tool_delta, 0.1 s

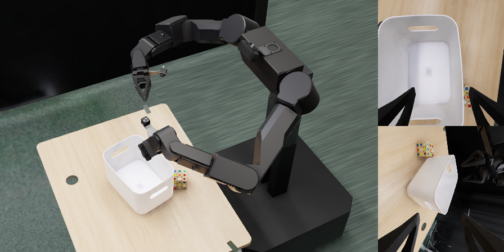R -177 1562 1648, 16 44 -88, -1 -89 -45, 58. L -135 1584 1383, -30 87 40, 80 1 60, 74. Base. Camera 1799, 0 73 69, 100 0 0

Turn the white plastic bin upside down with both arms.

R500500500500500500501 L500500500500500500501 B510501501
